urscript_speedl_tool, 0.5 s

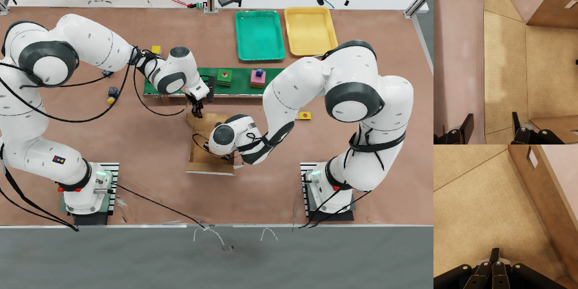R 10 1108 333, -6 99 12, 86 11 -50, 0. L -62 1061 528, 17 97 -18, -6 -18 -98, 53. Camera 1124, 1 95 33, 100 -1 0

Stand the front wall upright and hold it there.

speedl(in_tool([0.000, 0.000, 0.000, 0.00, 0.00, 0.00]), a=5) # right
rq_move(255) # right
speedl(in_tool([0.000, 0.002, 0.038, 0.00, -0.02, 0.00]), a=5) # left
rq_move(103) # left
